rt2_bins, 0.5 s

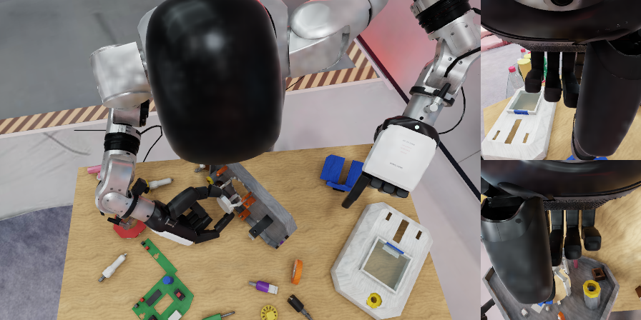R 123 -21 261, -35 93 7, 64 29 -71, 42, tips 7 79 205, -10 175 199, -14 78 131, -32 80 122, -51 87 115. L 125 268 334, -31 -20 -93, -73 68 10, 105, tips -41 -54 175, -68 -221 172, -50 -79 119, -66 -79 108, -83 -84 96. Camera 295 -6 895, -39 5 -92, 13 99 0

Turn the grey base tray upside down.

0 128 129 127 133 131 125 208 128 128 128 128 128 128 128 128 128 128 128 128 128 128 128 128 128 128 128 128 128 0 128 128 128 128 128 128 128 128 128 128 128 128 128 128 128
